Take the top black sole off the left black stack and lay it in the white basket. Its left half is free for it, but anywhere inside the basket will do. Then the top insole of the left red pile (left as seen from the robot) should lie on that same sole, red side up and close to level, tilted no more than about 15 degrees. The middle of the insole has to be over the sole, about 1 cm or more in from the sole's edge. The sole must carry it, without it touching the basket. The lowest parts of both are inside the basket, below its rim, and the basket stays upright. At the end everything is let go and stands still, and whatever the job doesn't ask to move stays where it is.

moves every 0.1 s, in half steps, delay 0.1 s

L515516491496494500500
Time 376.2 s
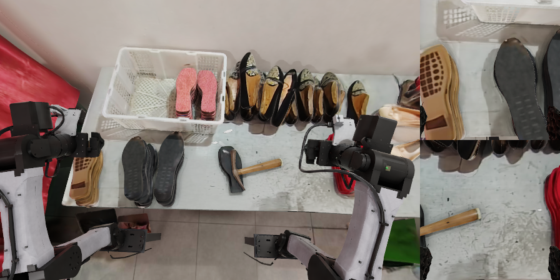C567 R585658311501588548600502495094 L408660318504589545600497496094

L531532481490490501500
L546548472486482501500
L551546466490476503500
L549542462492470505500
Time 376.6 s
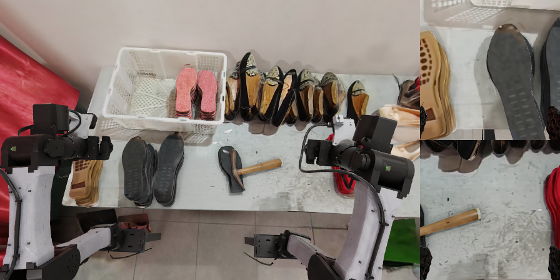C567 R585658311501588548600502495094 L416669315503594535600497498094

L545542462494466504500
L541544467494466504500
L540550469492464505500
L530552474494468502495
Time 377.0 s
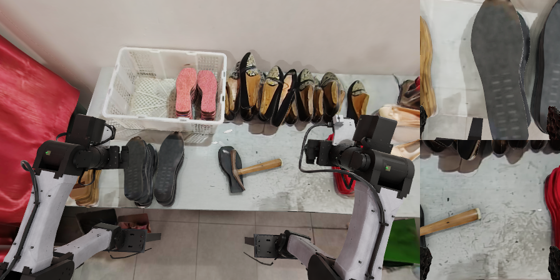C567 R585658311501588548600502495094 L424678309498596528600501506094

L520552480498472502495
L511546487502476502500
L509534493506480502500
L508522497508484499500
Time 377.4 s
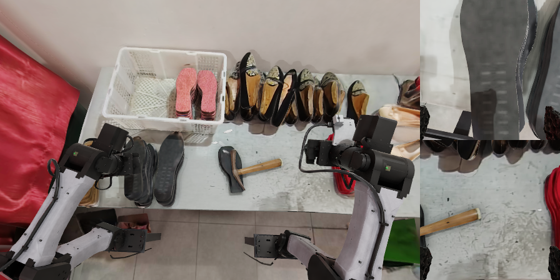C567 R585658311501588548600502495094 L429689305493598521599504517090

L504516500508488499500
L500512498508492499500
L498510498508494501500
L498508498506496502500
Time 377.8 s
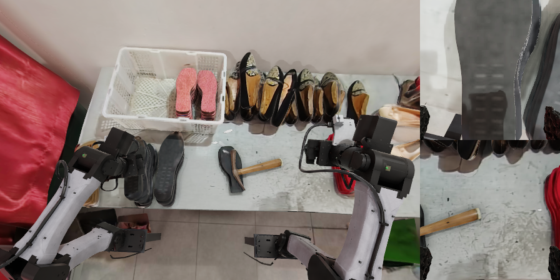C567 R585658311501588548600502495094 L429693305492597521598503521090

L498506498506498502500
L498502498506498502500
L498502496
L498502496506498502500
